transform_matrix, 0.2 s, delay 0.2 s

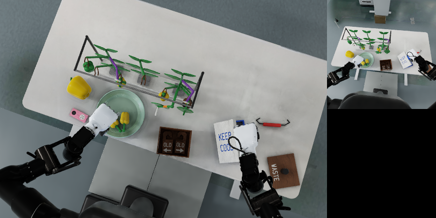R 452 -263 107, -2 5 -100, 89 45 0, 55, tips -27 108 189, -30 183 207, -38 125 157, -59 130 148, -79 136 140. L 342 234 62, -5 -17 -98, 97 -26 0, 49, tips 9 107 197, 10 189 202, 23 127 151, 45 133 146, 66 138 140. Camera 279 -9 1560, 12 5 -99, 35 -94 0
right matrix: -0.451 0.892 -0.018 0.452 0.891 0.452 0.046 -0.263 0.049 0.005 -0.999 0.107; gripper: 0.055; thumb: -0.027 0.108 0.189; index: -0.030 0.183 0.207; middle: -0.038 0.125 0.157; ring: -0.059 0.130 0.148; little: -0.079 0.136 0.140
left matrix: 0.255 0.966 -0.045 0.342 0.951 -0.259 -0.170 0.234 -0.176 0.000 -0.984 0.062; gripper: 0.049; thumb: 0.009 0.107 0.197; index: 0.010 0.189 0.202; middle: 0.023 0.127 0.151; ring: 0.045 0.133 0.146; little: 0.066 0.138 0.140

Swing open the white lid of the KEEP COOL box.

right matrix: -0.451 0.886 -0.105 0.428 0.862 0.463 0.205 -0.216 0.231 0.002 -0.973 0.131; gripper: 0.062; index: -0.030 0.182 0.207
left matrix: 0.256 0.966 -0.045 0.342 0.951 -0.260 -0.170 0.234 -0.176 0.000 -0.984 0.062; gripper: 0.055; thumb: 0.009 0.108 0.197
